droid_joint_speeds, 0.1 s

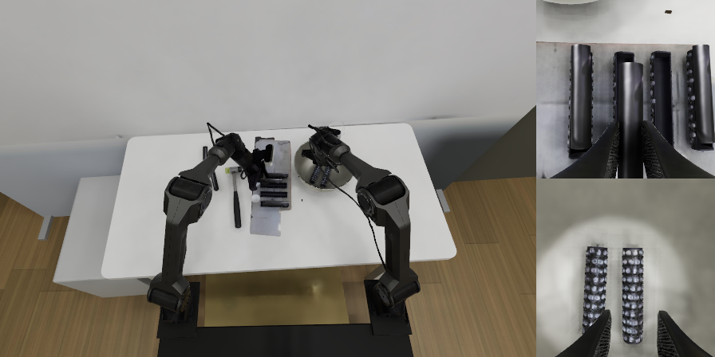R joints 25 123 -95 -18 62 54, 436 -178 91, 22 -23 -95, -38 -92 13, 29. L joints -20 131 -98 -36 62 89, 398 39 60, -11 -50 -86, -99 8 8, 18. Camera -131 38 1007, 49 -1 -87, -3 -100 -1

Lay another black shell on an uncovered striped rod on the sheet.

[0.00, 0.00, 0.00, 0.00, 0.00, 0.00, 0.71, -0.13, 0.08, -0.04, -0.02, -0.11, -0.08, 0.86]
